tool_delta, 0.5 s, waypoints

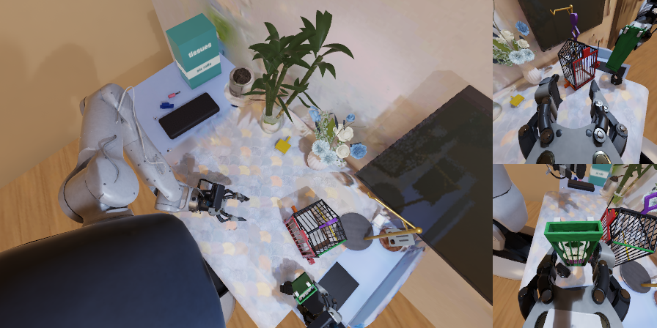R 175 807 -89, -54 30 79, 78 -16 60, 68. L -4 779 145, 98 8 -16, -17 10 -98, 53. Camera 1020, 0 93 36, 100 0 0

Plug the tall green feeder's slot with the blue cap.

R500500500500500500484 L419366371559487466499
